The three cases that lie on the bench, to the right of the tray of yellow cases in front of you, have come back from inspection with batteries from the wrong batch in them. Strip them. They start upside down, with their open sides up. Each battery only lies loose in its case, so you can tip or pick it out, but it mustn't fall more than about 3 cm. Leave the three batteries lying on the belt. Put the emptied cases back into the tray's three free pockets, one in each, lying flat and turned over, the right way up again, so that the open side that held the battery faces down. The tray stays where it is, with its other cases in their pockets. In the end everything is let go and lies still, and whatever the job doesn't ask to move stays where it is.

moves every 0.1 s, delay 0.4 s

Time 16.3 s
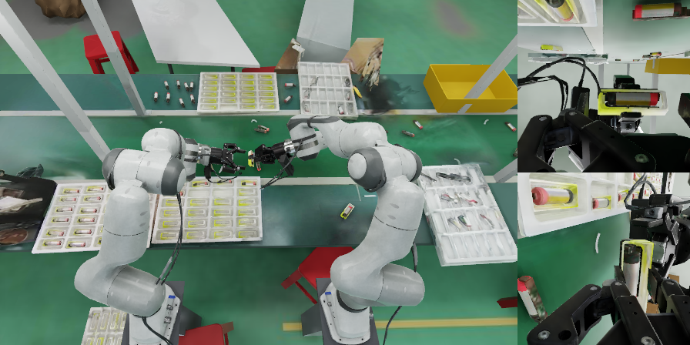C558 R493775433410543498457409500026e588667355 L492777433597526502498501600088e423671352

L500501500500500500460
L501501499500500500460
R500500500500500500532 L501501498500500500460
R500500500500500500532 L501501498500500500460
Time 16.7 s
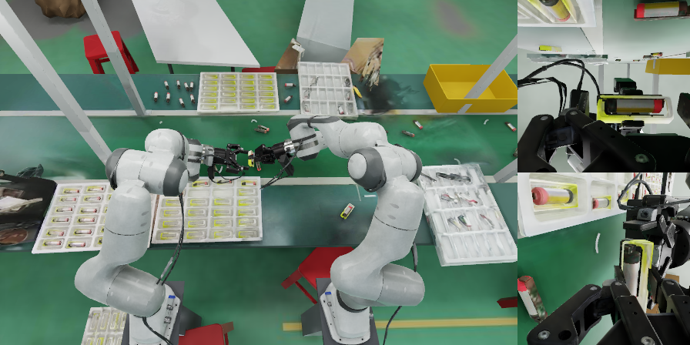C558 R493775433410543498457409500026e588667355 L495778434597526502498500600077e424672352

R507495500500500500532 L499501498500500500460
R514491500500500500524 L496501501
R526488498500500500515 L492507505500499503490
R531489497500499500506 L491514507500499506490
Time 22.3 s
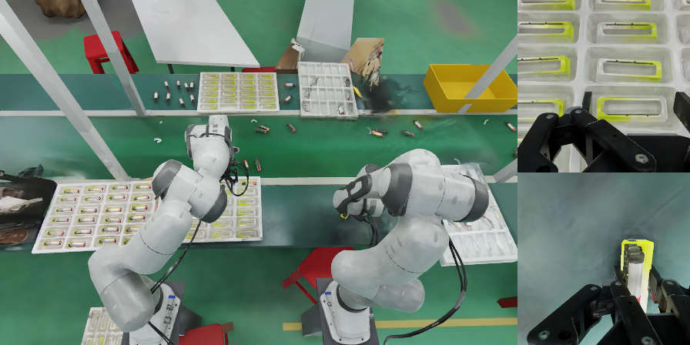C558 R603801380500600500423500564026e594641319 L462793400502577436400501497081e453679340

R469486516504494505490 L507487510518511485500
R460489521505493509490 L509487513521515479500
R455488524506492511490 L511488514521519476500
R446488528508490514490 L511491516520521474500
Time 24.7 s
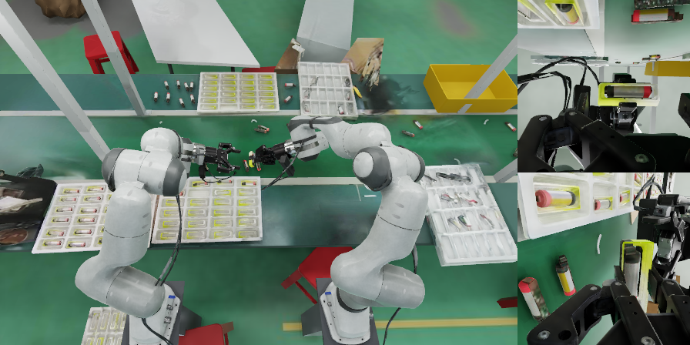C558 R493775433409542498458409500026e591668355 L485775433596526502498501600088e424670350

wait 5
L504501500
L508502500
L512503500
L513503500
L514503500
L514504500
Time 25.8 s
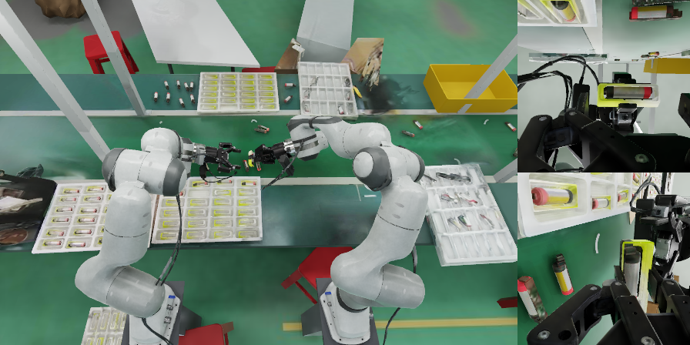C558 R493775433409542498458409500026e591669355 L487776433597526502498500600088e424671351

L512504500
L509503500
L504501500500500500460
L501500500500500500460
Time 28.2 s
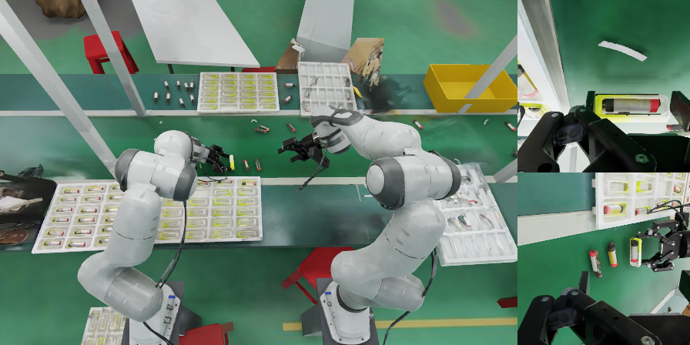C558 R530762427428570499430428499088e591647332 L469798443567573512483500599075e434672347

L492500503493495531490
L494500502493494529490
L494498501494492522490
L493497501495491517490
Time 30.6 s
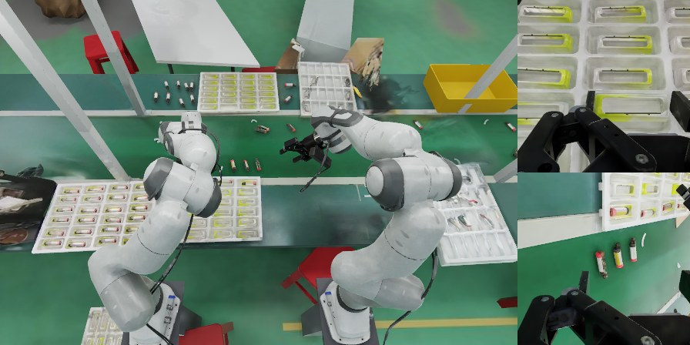C558 R531762427429570498430429499088e591646332 L434790399501576435400500498075e450677342

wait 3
L500505500
L501511500
L501516500
L500517501
L500514502
L500511502
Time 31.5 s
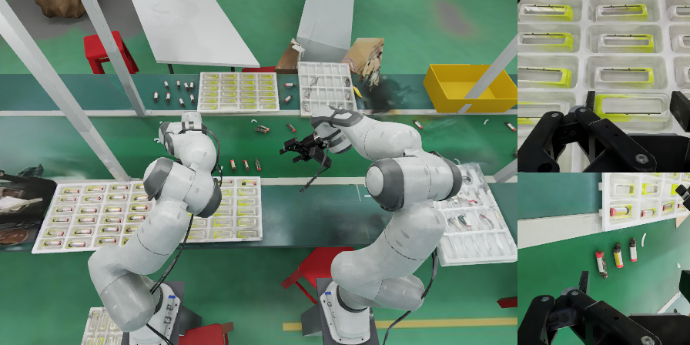C558 R531762427429570498430429499088e591646332 L434791399502577436400500498075e450677342

L500506501500500500514
L500502501500500500506
L500494501500500500506
L500488501
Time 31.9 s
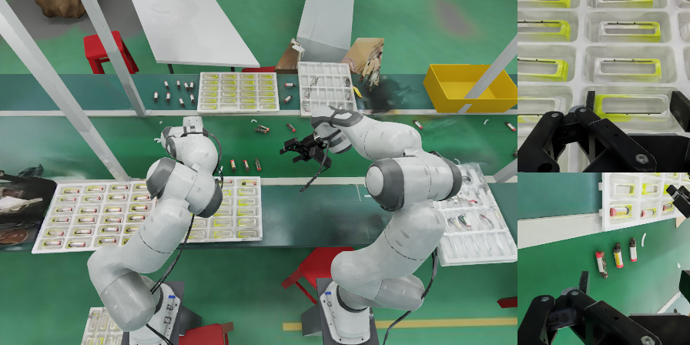C558 R531762427429570498430429499088e591646332 L434797399501577436400500498075e450680343

L499478500
L498473499
L496463502499500501508
L493455504499500501508
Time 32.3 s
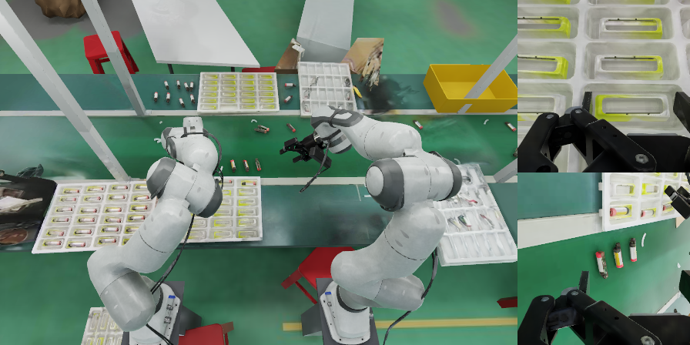C558 R531762427429570498430429499088e591646332 L434797399502577436400501498081e450680343

L493458506500500501506
L494467505
L497486501
L498497500
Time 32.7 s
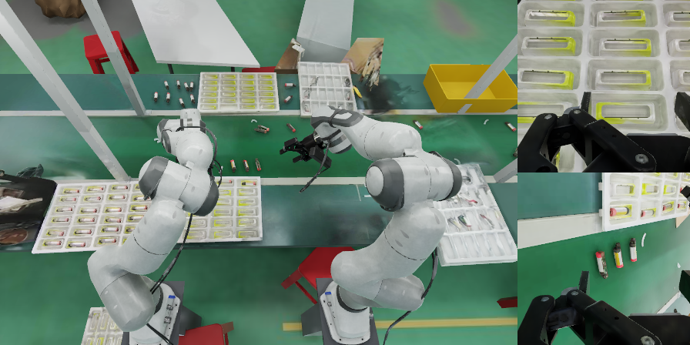C558 R531762427429570498430429499088e591646332 L433781401502577436400500498088e447673341

L499502500
hold
hold
hold
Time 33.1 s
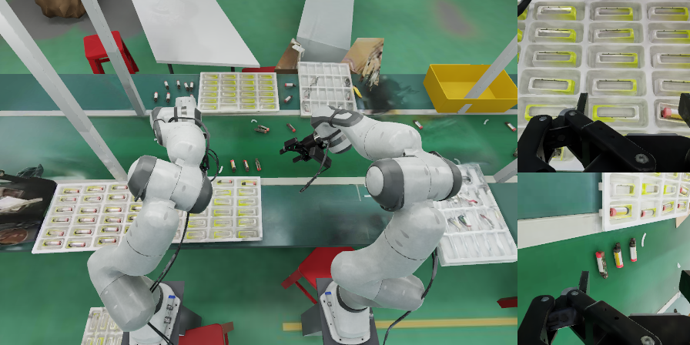C558 R531762427429570498430429499088e591646332 L432773402502577436400500497088e444668339

hold
hold
hold
hold
hold
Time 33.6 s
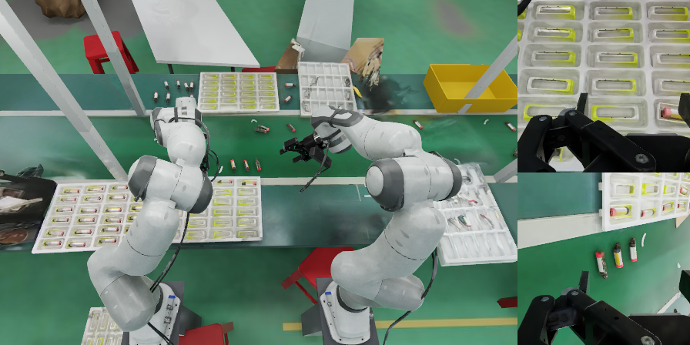C558 R531762427429570498430429499088e591646332 L432773402501577436400500497088e444668339

hold
hold
hold
hold
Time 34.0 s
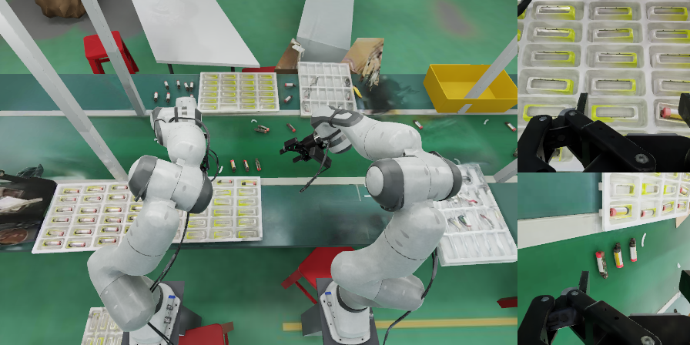C558 R531762427429570498430429499088e591646332 L432773402501577436400500498088e444668339

hold
hold
hold
hold
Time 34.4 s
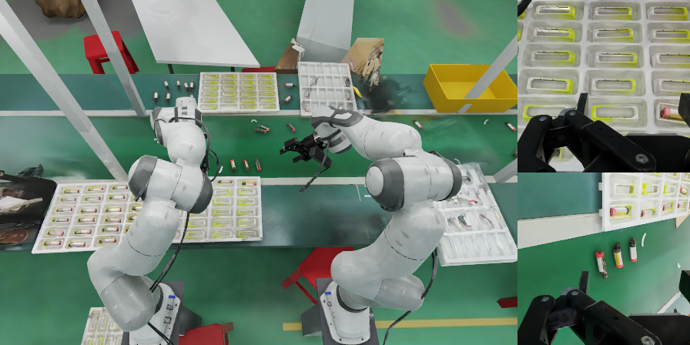C558 R531762427429570498430429499088e591646332 L432773402501577436400500498088e444668339

hold
hold
hold
hold
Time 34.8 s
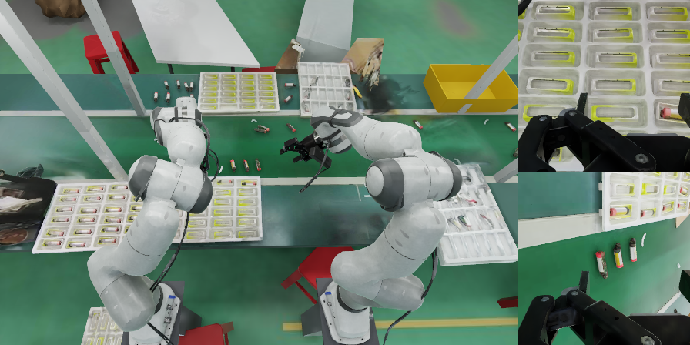C558 R531762427429570498430429499088e591646332 L432773402501577436400500498088e444668339

done
